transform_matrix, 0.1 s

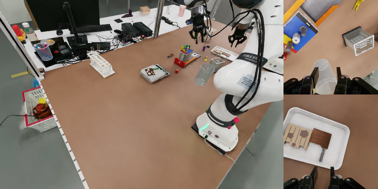R 291 -278 141, -8 -31 -95, -89 -40 21, 29. L 429 127 226, -49 -1 -87, -52 -80 31, 40. Camera 4 1103 672, 47 -47 -75, -64 -76 8
right matrix: 0.439 -0.895 -0.081 0.291 -0.864 -0.396 -0.310 -0.278 0.246 0.206 -0.947 0.141; gripper: 0.029
left matrix: 0.699 -0.521 -0.490 0.429 -0.603 -0.797 -0.014 0.127 -0.383 0.305 -0.872 0.226; gripper: 0.040

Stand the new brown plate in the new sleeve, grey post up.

right matrix: 0.266 -0.964 0.014 0.294 -0.878 -0.248 -0.409 -0.292 0.398 0.097 -0.912 0.109; gripper: 0.030
left matrix: 0.697 -0.537 -0.476 0.428 -0.617 -0.787 -0.017 0.136 -0.365 0.305 -0.879 0.232
